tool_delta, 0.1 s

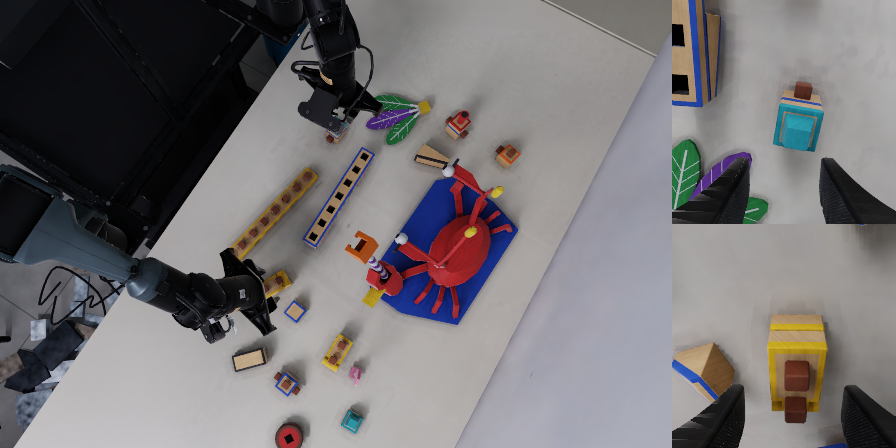R -133 905 73, 30 94 17, -50 0 86, 51. L 10 863 409, 5 100 -7, -86 8 50, 41. Camera 964, 0 98 21, 100 0 0

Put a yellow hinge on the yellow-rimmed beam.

R502502504500501500501 L484493479509508478501
